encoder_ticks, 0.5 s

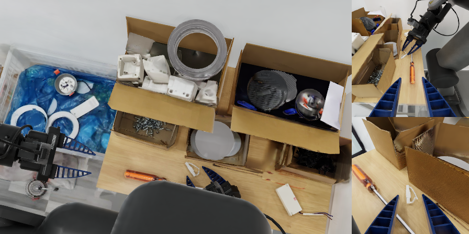R joints 36 -10 18 -105 102 -30 -9, 201 -43 22, 61 61 -50, 71 -71 0, 43. L joints 5 80 -41 -95 -22 -61 50, 164 212 152, 3 -93 -36, -100 -3 0, 38. Camera 120 -5 1146, 19 4 -98, 23 -97 0
2457,1935,2256,856,3207,1701,1949,43,2101,2955,1577,970,1800,1359,2620,38

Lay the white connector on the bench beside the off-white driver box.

2418,1893,2292,881,3177,1749,1970,36,2101,2955,1577,970,1801,1359,2620,39
